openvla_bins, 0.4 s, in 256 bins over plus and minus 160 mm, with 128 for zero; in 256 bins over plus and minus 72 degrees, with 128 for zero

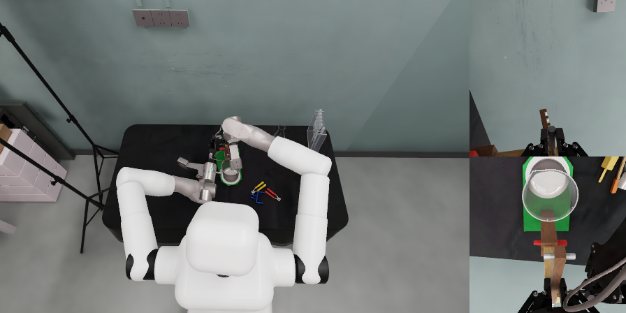R -30 -65 1222, -9 13 99, -99 13 -11, 10. L -96 -86 1248, 10 -89 45, 3 -44 -90, 11. Camera 1243, 2 -52 -85

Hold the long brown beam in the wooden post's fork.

127 128 128 128 128 128 0 121 129 127 128 128 128 0
